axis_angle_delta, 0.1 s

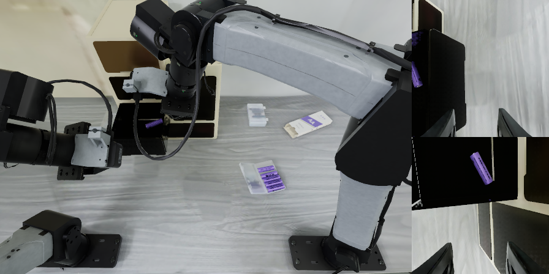R 270 71 218, 31 28 -91, 95 -2 32, 44. L 153 195 187, 36 -50 -79, -91 0 -41, 35. Camera -85 -8 573, 60 1 -80, 1 -100 -1

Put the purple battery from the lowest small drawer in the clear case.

right position: -0.1 3.6 0.1; rotation: -0.58 -0.59 -0.56 2.7; gripper: 4.7
left position: 0.5 -0.1 -3.0; rotation: 0.10 -0.94 0.32 5.0; gripper: 3.6
